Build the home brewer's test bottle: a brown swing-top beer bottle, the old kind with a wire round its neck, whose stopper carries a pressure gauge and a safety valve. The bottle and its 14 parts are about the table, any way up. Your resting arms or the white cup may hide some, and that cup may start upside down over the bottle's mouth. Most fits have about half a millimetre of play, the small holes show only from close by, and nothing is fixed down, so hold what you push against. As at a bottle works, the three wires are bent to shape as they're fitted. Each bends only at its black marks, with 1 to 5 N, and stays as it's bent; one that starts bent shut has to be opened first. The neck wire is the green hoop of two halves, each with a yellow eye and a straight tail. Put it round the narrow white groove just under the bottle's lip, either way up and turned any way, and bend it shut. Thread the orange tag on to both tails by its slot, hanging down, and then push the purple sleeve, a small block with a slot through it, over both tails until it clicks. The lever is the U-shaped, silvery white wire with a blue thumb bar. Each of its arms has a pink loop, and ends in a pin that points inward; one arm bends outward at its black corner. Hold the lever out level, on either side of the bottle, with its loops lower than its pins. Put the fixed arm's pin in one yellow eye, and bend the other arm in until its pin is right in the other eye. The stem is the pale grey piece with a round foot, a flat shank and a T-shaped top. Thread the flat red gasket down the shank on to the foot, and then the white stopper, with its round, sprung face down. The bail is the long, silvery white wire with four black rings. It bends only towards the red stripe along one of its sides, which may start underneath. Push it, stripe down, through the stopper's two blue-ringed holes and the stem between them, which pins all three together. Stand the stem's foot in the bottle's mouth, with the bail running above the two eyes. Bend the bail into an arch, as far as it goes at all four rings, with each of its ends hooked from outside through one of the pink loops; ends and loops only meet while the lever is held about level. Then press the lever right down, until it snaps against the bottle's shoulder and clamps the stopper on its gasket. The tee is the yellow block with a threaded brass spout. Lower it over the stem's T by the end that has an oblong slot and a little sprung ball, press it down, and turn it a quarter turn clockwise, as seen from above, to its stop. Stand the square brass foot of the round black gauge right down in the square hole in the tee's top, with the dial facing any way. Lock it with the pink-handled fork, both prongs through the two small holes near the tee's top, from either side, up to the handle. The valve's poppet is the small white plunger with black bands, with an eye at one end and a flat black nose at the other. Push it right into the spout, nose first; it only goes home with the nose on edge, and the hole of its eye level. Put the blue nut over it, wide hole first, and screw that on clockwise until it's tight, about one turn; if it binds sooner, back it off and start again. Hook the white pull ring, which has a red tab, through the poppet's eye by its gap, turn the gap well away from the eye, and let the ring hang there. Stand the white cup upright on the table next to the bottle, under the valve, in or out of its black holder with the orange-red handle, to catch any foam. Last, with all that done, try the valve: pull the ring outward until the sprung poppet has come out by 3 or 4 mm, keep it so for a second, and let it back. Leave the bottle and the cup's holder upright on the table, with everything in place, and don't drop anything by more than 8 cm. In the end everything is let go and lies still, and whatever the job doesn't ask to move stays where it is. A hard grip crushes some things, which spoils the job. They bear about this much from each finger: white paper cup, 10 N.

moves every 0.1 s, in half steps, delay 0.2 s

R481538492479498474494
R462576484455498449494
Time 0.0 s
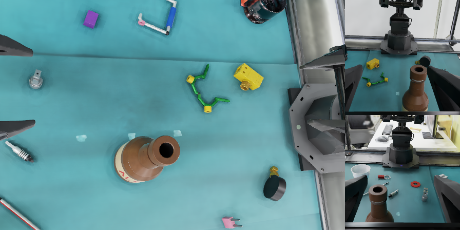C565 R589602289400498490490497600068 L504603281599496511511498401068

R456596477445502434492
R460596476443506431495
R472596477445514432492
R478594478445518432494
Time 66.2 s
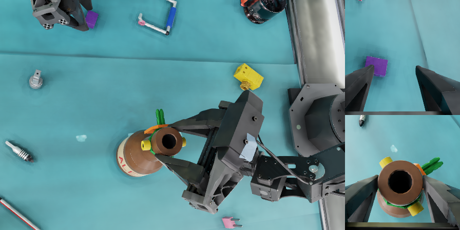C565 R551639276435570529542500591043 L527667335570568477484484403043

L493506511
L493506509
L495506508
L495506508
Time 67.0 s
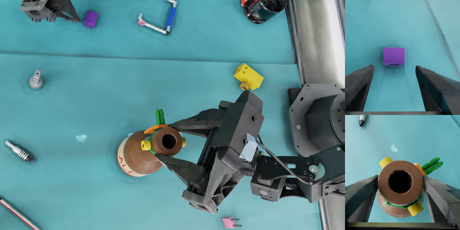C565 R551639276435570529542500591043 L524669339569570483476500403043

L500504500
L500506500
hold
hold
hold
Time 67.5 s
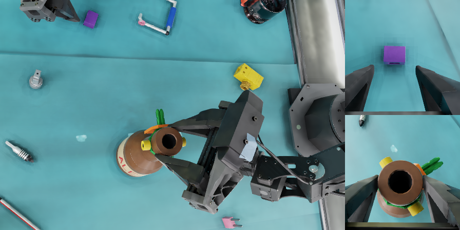C565 R551639276435570529542500591043 L524669339569570482476499403043

hold
L502502502
L504504502502502500500
L508506501502504500500
L512508499
L519514496
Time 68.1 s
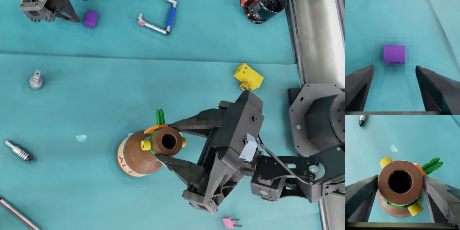C565 R551639276435570529542500591043 L524670339569570482476499403043

L521516494
L519510492
L517510492
L517510492
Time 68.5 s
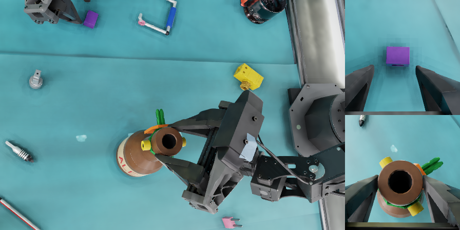C565 R551639276435570529542500591043 L526673340569570482476499403043

L519510492
L517508492
L517508492
L517508492
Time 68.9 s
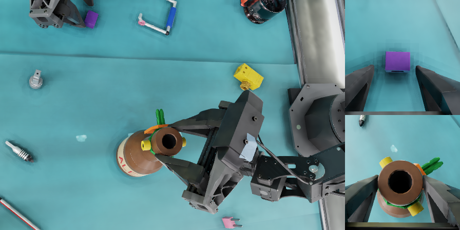C565 R551639276435570529542500591043 L528675339569570482476499403043

L515508492
L513502493
L509500493
L507500495
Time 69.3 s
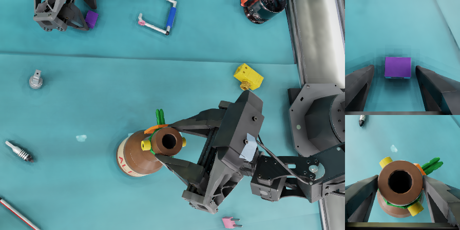C565 R551639276435570529542500591043 L530676339569570482476500403043

L507500495
L505500492
L505500494
L502500496
hold
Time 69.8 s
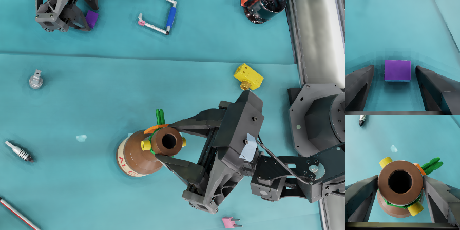C565 R551639276435570529542500591043 L530676338569570482475500403043

hold
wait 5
L500500500500502500460
L500500500500502500460
L500500500498500500472
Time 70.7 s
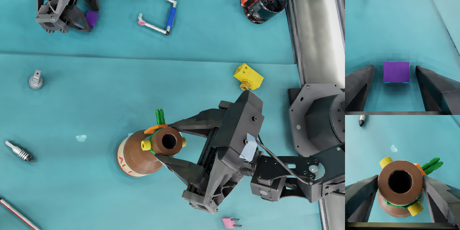C565 R551639276435570529542500591043 L531676338569570482475500403036

L500500500500500500476
L500500500500500500476
L500500500500500500476
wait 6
L502478498500502500490
L509454495500504500490
L531434475500520496490
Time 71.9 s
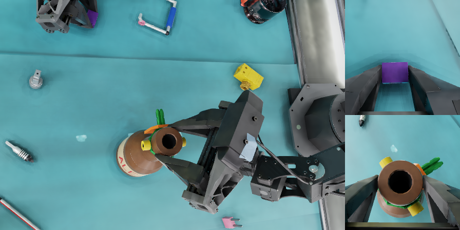C565 R551639276435570529542500591043 L530676338568570481474499403025

L555416460503536490490
L574410432503556488490
L582410408503570488490
L574416393503576492490
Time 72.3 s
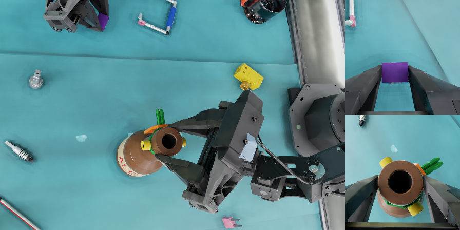C565 R551639276435570529542500591043 L536668333566569470461498408025

L561426386502580496490
L543430384506582503490
L529430382507584507490
L512430385511584513490
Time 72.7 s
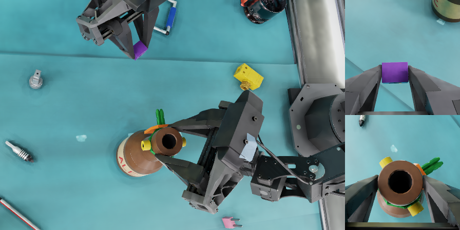C565 R551639276435570529542500591043 L548654314548567444423502436025

L500430387514584516490
L497454431511554509490
L499474472506524503490
L500488504
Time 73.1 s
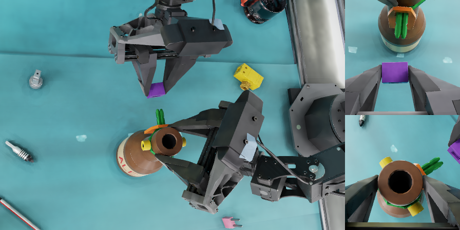C565 R551639276435570529542500591043 L551644293510573433402497483025

L501490512
L501490512
L501490510
L499492508
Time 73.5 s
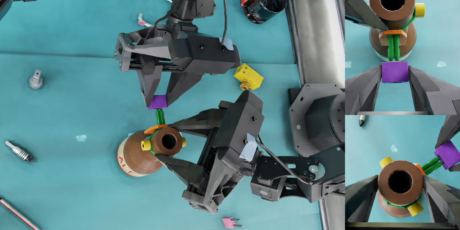C565 R551639276435570529542500591043 L550643290504574433401496490025

L501494506
L502494502
L500496500
hold
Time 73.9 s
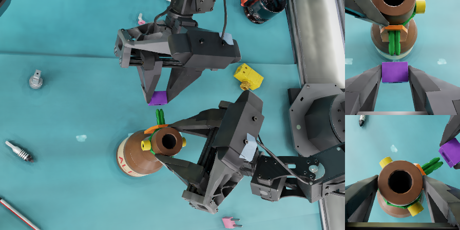C565 R551639276435570529542500591043 L550642291505574433401497489025

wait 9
L498498502
L498498496494498499490
L501496494488496499490
L500496496490498499490
hold
hold
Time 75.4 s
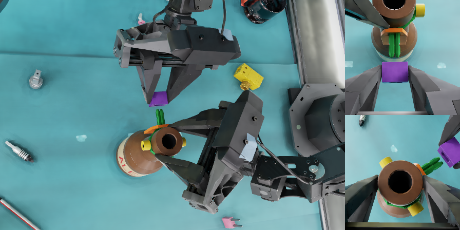C565 R551639276435570529542500591043 L550641291507572431401497487025

hold
hold
L500504500
L500504500
L500504500
L500504500
L500504500
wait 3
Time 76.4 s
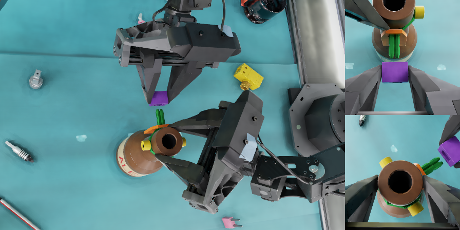C565 R551639276435570529542500591043 L550641291507571430401497487025

L502504498
L502506496
L502510496
L501510494
L501508494
L501506494
L501504494
L501504494
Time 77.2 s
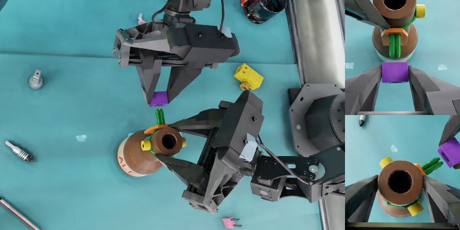C565 R551639276435570529542500591043 L551642291507571430401497487025

L501504494
L500502496
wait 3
L500500496
L500500496
L500500496
L500500496
L501500494498500500490
L500500496
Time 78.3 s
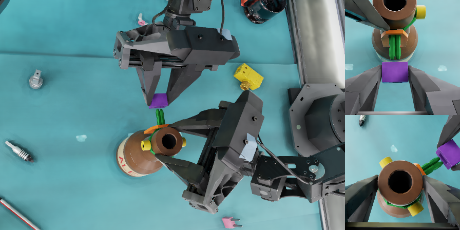C565 R551639276435570529542500591043 L551642290507571430401497487025

L501498494
L500498496
L501498494
L501496494
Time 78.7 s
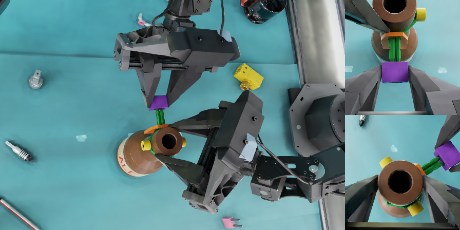C565 R551639276435570529542500591043 L551642289507570429401497487025

L501496494
L501494492
L501494490
L501494490500502500490
L501494488
L501494490
L501494490
L501494490
L501494490
L501494490
L501494490
L501494492
L501494492
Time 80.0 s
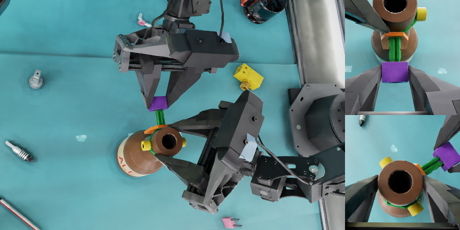C565 R551639276435570529541500591043 L551643289507570429401496487025

L503494492
L501494494
L503496494
L503496494
L502496496
L500496496
L503496494
L500496496
L502496496
L502496496
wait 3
L500498500
L500498502
R500500504 L500498504
L499498506
L499500508
L496506520
L494506540502492500490
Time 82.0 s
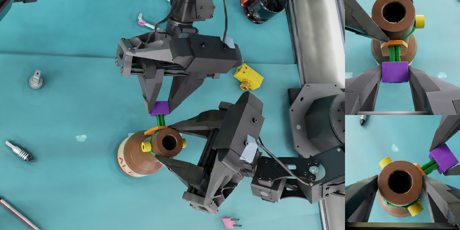C565 R551639276435570529541500591043 L551641286505570428401497490025

L494504540502492500490
L496506540500492500490
L496506540500492500490
L494506538502494500490
L494504536502494500490
L496506534500494502490
L497504530500494502490
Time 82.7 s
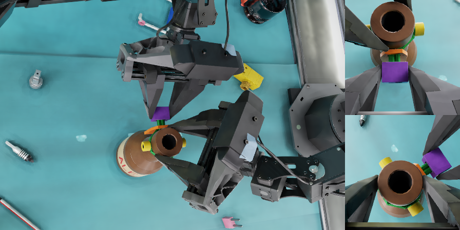C565 R551639276435570529542501591043 L551641285504570428400497491025

R501500494 L498506522
R503500486 L499504510
R504500482 L499506508
R504500484 L499506506
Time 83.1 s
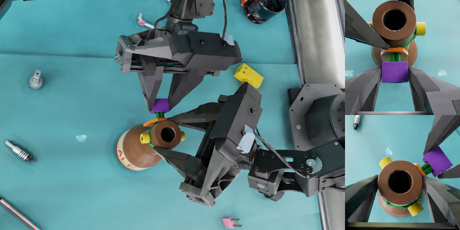C565 R551639279436570531544500590043 L551641288506570429401497489025

R503500486 L498504504
R501500488 L498504496
R501500490 L501506488
R501500492 L504506484
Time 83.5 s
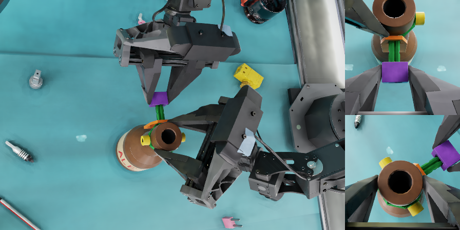C565 R551639278436570531543500590043 L550641291507570429401497487025

R501500494 L503504486
R501500492 L501504488
R501500492 L501504492
R501502494 L500504496
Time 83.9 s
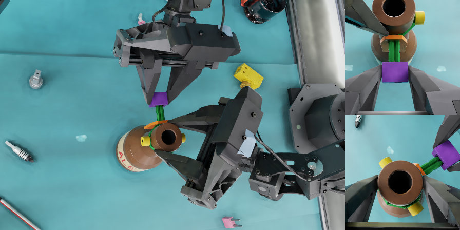C565 R551639278436570531543500590043 L551641290506570429401497488025

R501500494
R501500494
R501500494
R501500494
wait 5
R500500496 L500500504
R501500494 L497502510
R500500496 L497502514
R500500496 L496502518
L496502516502500500490
L497502514
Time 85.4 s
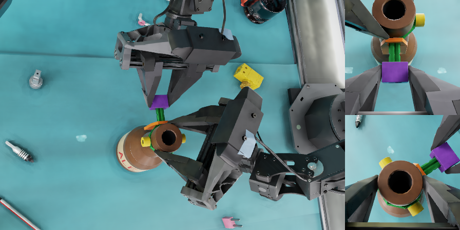C565 R551639278436570531543499591043 L551642289506569428401497489025

R500500496 L498500514512498499490
R500500496 L498500514518496500490
R501500494 L497498512516496500490
R500502496 L495494506508498501490
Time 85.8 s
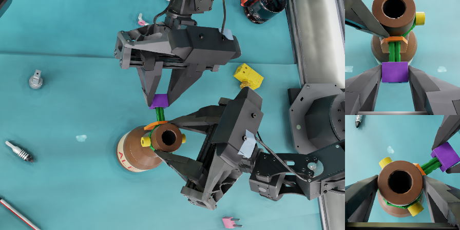C565 R551639278436570531542499591043 L551642290506571430401497488025

L498484502
L500480504
L498480504
L498480504
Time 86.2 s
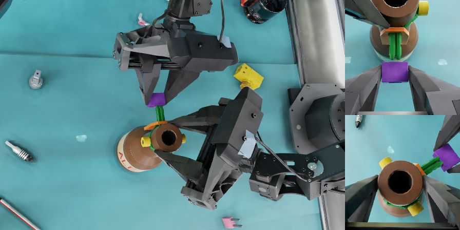C565 R551639278436570531542499591043 L551644291505574433401495487025

L500480504
R500500496 L500486504
R500502496 L500492504
L502494502
R500502496 L502496502
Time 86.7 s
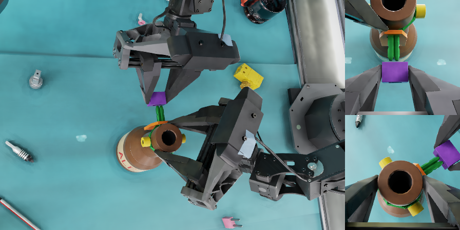C565 R551639278436570531542499591043 L550643291506575434401496487025

R500500496
hold
L500498504
L500500504
R500502496 L501498506
L501498508498500498490
R500500496 L499498508490498497490
R500502496 L501498506484496496490
